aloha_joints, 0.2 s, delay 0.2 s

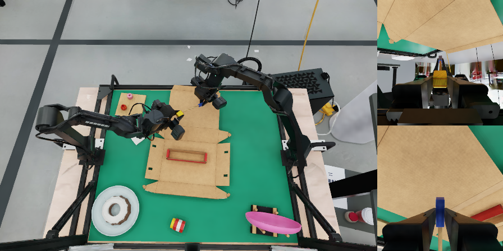R joints -37 132 120 -72 -24 -75, 226 -45 114, -27 32 -91, -77 -64 0, 11. L joints 9 88 44 15 -28 -13, 141 57 164, 58 -70 -43, 77 63 1, 22. Camera -284 9 1012, 40 1 -91, 1 -100 -1
[0.152, 1.529, 0.771, 0.264, -0.494, -0.234, 0.27, -0.643, 2.307, 2.096, -1.262, -0.425, -1.313, 0.14]

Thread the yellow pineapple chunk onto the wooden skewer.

[0.153, 1.499, 0.776, 0.231, -0.497, -0.238, 0.23, -0.647, 2.308, 2.093, -1.262, -0.419, -1.316, 0.00]
